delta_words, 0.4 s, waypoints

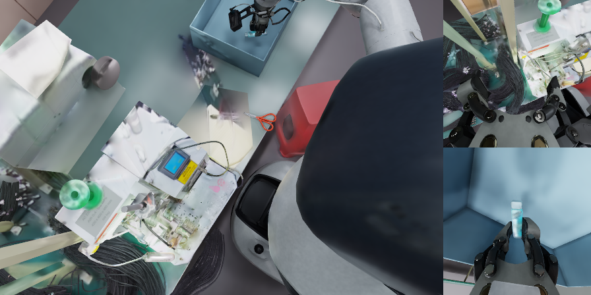R 141 904 630, -6 100 -6, -12 5 99, 19. L -303 602 -255, -50 57 65, 80 1 60, 121. Camera 975, 0 98 18, 100 0 0

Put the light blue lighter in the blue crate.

R down 33 near 3 tipaway 0 close 13
